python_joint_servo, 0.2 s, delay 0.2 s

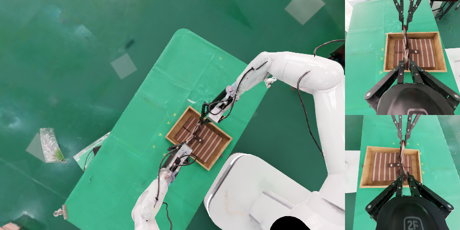R joints 96 -38 -106 47 -25 -59 -37, 372 -203 116, 14 64 -76, 99 -7 12, 12. L joints -97 69 91 -57 65 48 -11, 376 -70 112, -3 -64 -77, -100 8 -3, 11. Camera 443 -52 1244, 6 -9 -99, -83 -55 0
right.servo_j([1.683, -0.662, -1.856, 0.828, -0.434, -1.021, -0.645])
right.gripper.move(0.012)
left.servo_j([-1.689, 1.201, 1.595, -1.000, 1.127, 0.844, -0.188])
left.gripper.move(0.011)

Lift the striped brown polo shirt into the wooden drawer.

right.servo_j([1.635, -0.682, -1.810, 0.779, -0.425, -1.017, -0.697])
right.gripper.move(0.000)
left.servo_j([-1.656, 1.220, 1.539, -0.954, 1.167, 0.845, -0.146])
left.gripper.move(0.000)
